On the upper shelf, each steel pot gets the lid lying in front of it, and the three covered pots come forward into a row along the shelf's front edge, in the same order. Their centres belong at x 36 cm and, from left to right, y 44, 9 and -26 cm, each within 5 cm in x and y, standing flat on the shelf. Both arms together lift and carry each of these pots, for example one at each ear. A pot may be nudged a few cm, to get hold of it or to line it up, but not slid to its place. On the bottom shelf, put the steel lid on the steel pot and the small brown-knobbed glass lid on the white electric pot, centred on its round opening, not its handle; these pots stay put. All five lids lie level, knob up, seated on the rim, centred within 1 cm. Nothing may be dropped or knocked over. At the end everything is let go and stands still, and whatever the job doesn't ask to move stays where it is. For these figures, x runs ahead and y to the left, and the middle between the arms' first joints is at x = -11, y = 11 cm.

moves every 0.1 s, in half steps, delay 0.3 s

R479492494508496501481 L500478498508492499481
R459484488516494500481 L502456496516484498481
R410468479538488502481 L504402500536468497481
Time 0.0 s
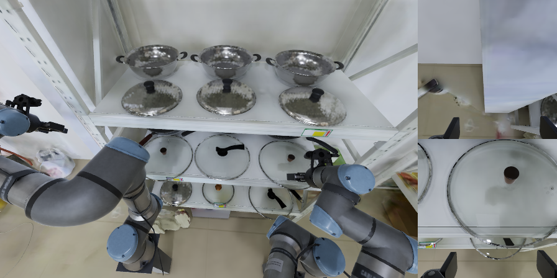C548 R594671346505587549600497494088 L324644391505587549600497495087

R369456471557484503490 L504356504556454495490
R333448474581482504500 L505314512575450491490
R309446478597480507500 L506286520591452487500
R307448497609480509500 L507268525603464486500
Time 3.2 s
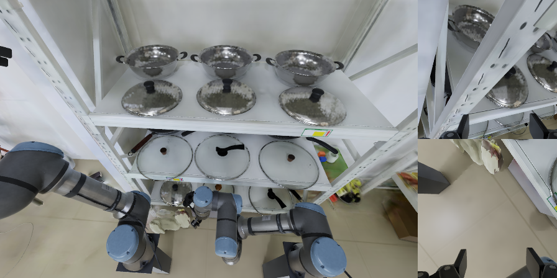C548 R486747324497600499564503577069 L377550361555563555584457466069

R380658630536510521500 L662626557504424560500
R373646643547510524500 L667622582522434556500
R366630654557514531500 L675610602539454548500
R361616660566516534500 L682596613552472541500
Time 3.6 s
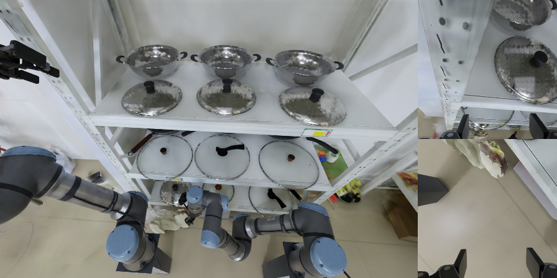C548 R474770334496600497567505574069 L394562360519580557597477499069

R360592668577522543500 L690574610561492530500
R360572670583526548500 L693558606566506522500
R377542661588534556500 L671538584560514514500
R394518651590540560500 L647524564553518509500
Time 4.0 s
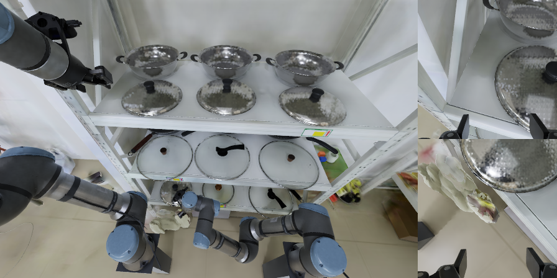C548 R458786352485597520571497570069 L415575371489572568598497519069

R430494625587544564500 L600514538537516504500
R460476604583548566500 L562506522522510502500
R489470573568544558500 L535504511512506501500
R509470549555538549500 L517502504506504499500
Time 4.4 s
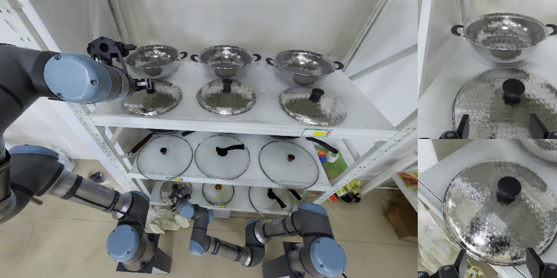C548 R442793372470578555581490558069 L435581382487552584599500515069

R515480529536526535500 L508500503
R512488515522516522500 L504500502
R509494507511510511500
R504498502507504505500
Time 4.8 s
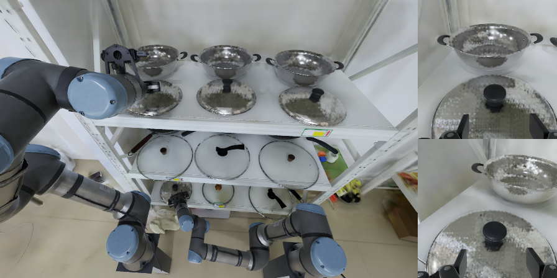C548 R439789383467549580591496540069 L441581384489546588599500512069

hold
hold
hold
hold
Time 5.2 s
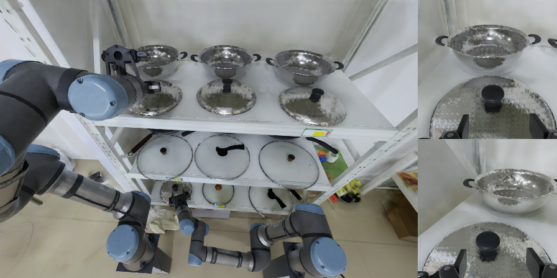C548 R440788384468541585594500535069 L442581384490545589599500511069

hold
hold
hold
R495508507 L497508510
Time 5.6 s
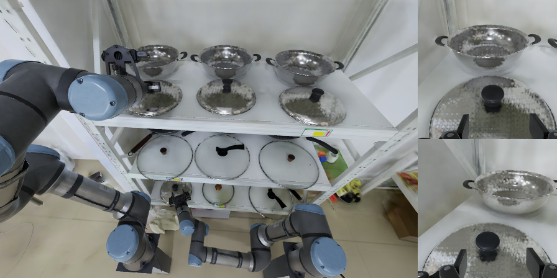C548 R440788384468540586594500535069 L442581384490546589599500511069

R491516513 L496514520
R479536530 L493534547
R468552547 L487550572500498502500
R460556566 L483556594
R455558579 L479558611
R460544582 L478548609
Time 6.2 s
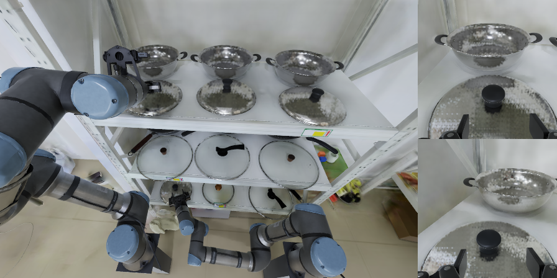C548 R439791385468541586593499536069 L441583386490546588599500511069

R464530582 L478536607
R472516567 L482524588
R479508554 L487516570
R486502538500502502460 L490508545502500500460
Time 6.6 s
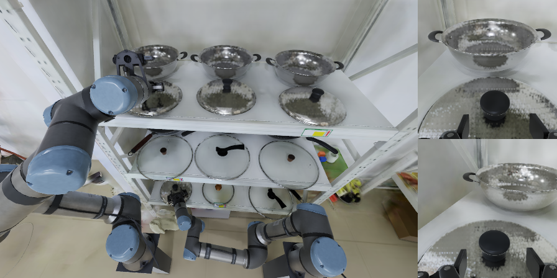C548 R434798393468541586593499536069 L440590397489547588599500512069

R492498523500502502460 L495506529502500500460
R495496515500502502460 L497504514502500500460
R497496508 L499502508
R499496506500500500460 L500502504500500500460
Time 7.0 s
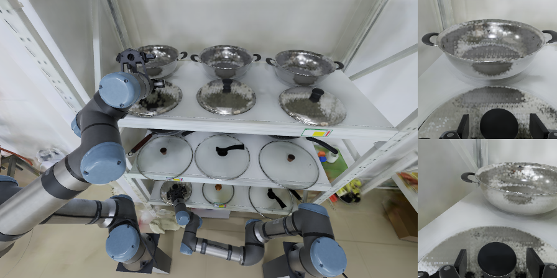C548 R431800400468541586594499535069 L438592406489546588599500512069

R498496504500500500460 L500502502500500500460
R500496504500500500460 L500502502500500500460
R500496502500500500460 L502502500500500500460
L502502500500500500460
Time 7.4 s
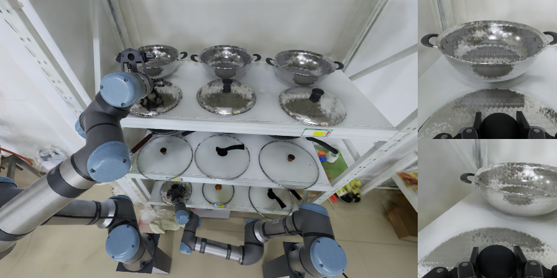C548 R431800401468540586594500535043 L438592408489545588599500512042

hold
hold
hold
hold
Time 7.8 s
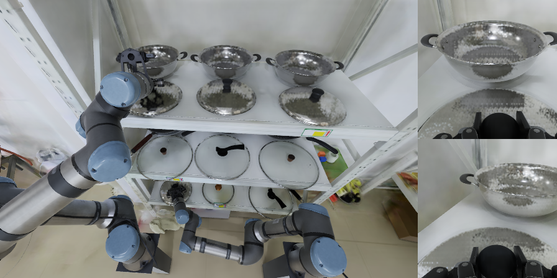C548 R431799401468541586594500535043 L438592408489545588599500512042

R500490498 L503494490
R499482494 L504488482
R499452492 L505462465
R499426490 L505434451
R499392490500506500490 L504392453
R501368492500512500490 L502362460
R501376494500516500490 L499366474
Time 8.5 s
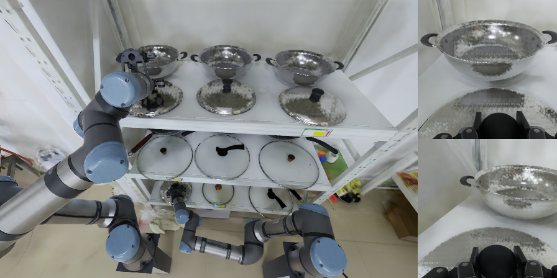C548 R431797401468541586594499535043 L439591406489546588599500512042

R502390496500518502490 L498380484
R502424496500514502490 L497414492
R500452498500508502490 L498444496
R500474498 L498468498
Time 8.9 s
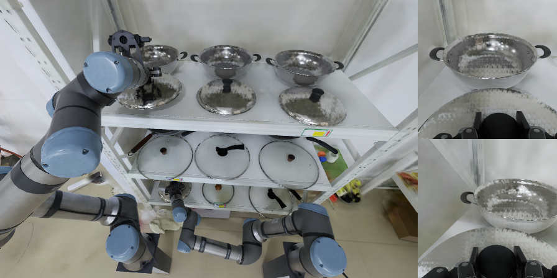C548 R431783400472541587595499531043 L439577401489546588599500512042

R500488498 L498482498
R498494498 L498490498
L498494498
hold
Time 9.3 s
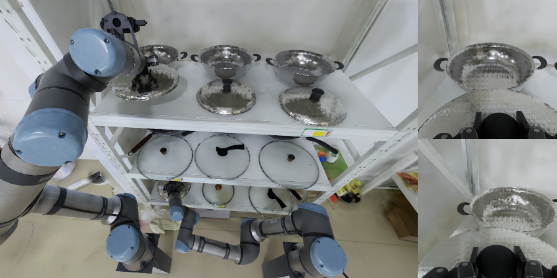C548 R431776400475541588596500527043 L439569401489546588599500512042

hold
hold
hold
hold
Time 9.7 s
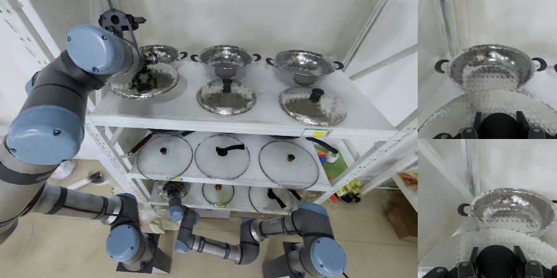C548 R431775400475540588596500527043 L439568401489545588599500512042

R500504516 L498504516
R499504532 L497504530500502502490
R499504572500494498490 L491502571500504502490
R499504611500492498490 L488502606500506502490
R498504645500488500490 L484502640500508500490
R497504671500486500490 L478502665500508500490
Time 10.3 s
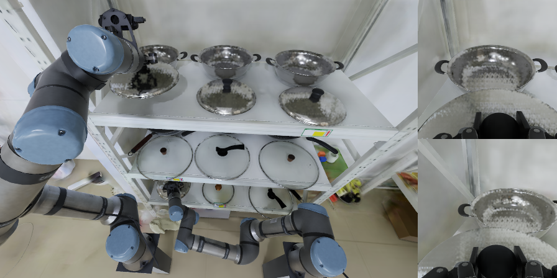C548 R431776401475540588596500527043 L438568402489545589599500512042

R498504685500486500490 L475500679500510500490
R497502693500484500490 L472500688502510500490
R497502697500484500490 L470498692502510500490
R497502697500484500490 L469498694502510500490
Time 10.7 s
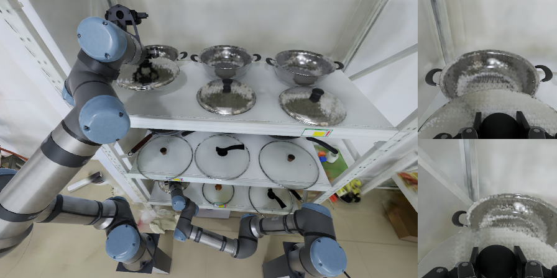C548 R430776416471541587595500531043 L437569416491546588600500510042

R499502699500484500490 L469500694502510500490
R499502699500484500490 L469500694502510500490
R501512675500486500490 L474510669500510500490
R501522653502488500490 L478522647500508500490
